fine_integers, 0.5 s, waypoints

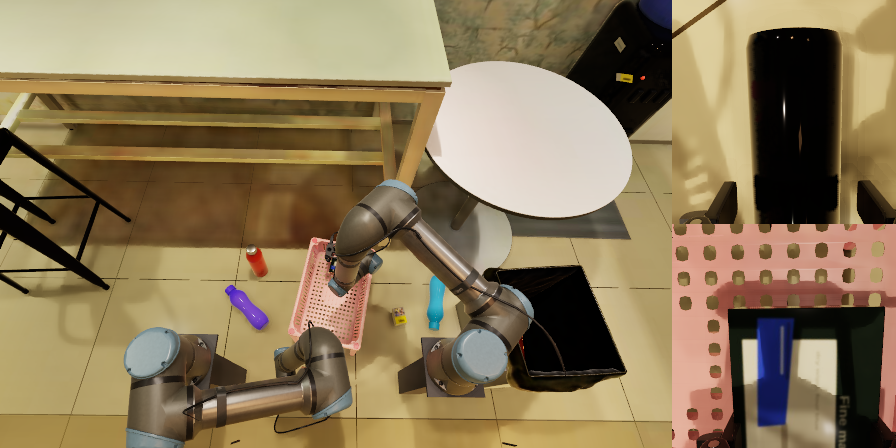R 461 -100 208, 0 0 -100, 98 -19 0, 72. L -1 -9 28, 21 -11 -97, -87 43 -24, 79. Camera -124 -24 1691, 48 -2 -88, 1 -100 2
46118,-10033,20828,24214,19993,-43,7157,-58,-932,2816,-15820,25491,-3139,7936

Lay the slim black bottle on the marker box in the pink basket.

46120,-10233,19428,24227,19942,-71,8760,-78,-949,2867,-15816,25516,-3153,1171
